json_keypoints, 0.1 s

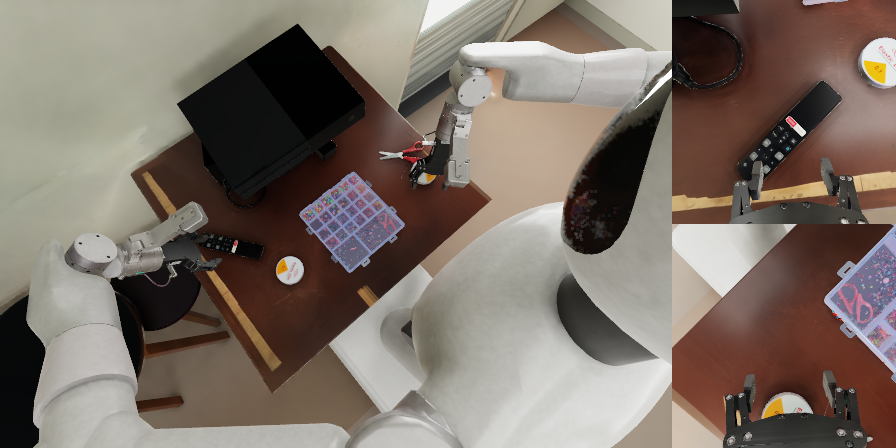R 257 -207 68, -27 30 -91, 66 75 5, 69. L 458 305 64, -4 -50 -87, -100 6 1, 59. Camera 142 185 800, 23 -19 -95, -63 -78 0
{"right": {"points": [289.2, -243.3, 177.5, 227.1, -240.6, 65.6, 286.1, -174.1, 69.8]}, "left": {"points": [462.7, 365.3, 167.6, 418.7, 307.8, 63.9, 497.9, 302.8, 63.5]}}

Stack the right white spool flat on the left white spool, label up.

{"right": {"points": [297.8, -245.8, 178.2, 237.6, -250.8, 65.1, 292.8, -179.3, 68.7]}, "left": {"points": [462.5, 365.6, 167.8, 418.4, 308.0, 64.1, 498.1, 303.0, 63.8]}}
